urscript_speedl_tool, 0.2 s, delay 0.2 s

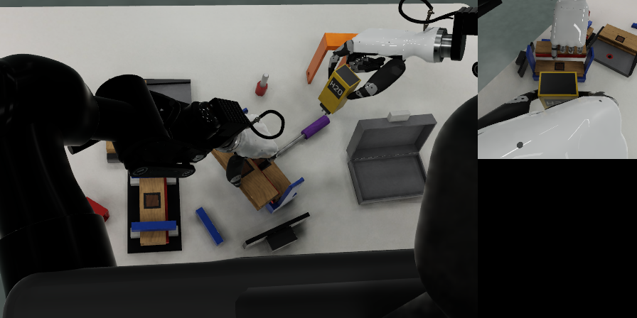R 276 681 445, -59 65 -49, -64 0 77, 39, tips -36 116 223, -30 171 204, -40 120 159, -60 125 150, -80 130 142. L 135 806 323, 16 92 -36, 78 10 62, 47, tips 36 112 225, 30 175 207, 41 123 159, 61 128 151, 82 134 144. Camera 879, 13 91 40, 99 -14 0

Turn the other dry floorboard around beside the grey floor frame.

speedl(in_tool([0.000, 0.000, 0.000, 0.00, 0.00, 0.00]), a=5) # right
rq_move(255) # right
set_thumb([0.000, 0.000, 0.000]) # right
set_index([0.000, 0.000, 0.000]) # right
set_middle([0.000, 0.000, 0.000]) # right
set_ring([0.000, 0.000, 0.000]) # right
set_little([0.000, 0.000, 0.000]) # right
speedl(in_tool([0.144, -0.153, -0.201, -0.44, -0.08, -1.12]), a=5) # left
rq_move(255) # left
set_thumb([0.000, 0.000, 0.000]) # left
set_index([0.000, 0.000, 0.000]) # left
set_middle([0.000, 0.000, 0.000]) # left
set_ring([0.000, 0.000, 0.000]) # left
set_little([0.000, 0.000, 0.000]) # left
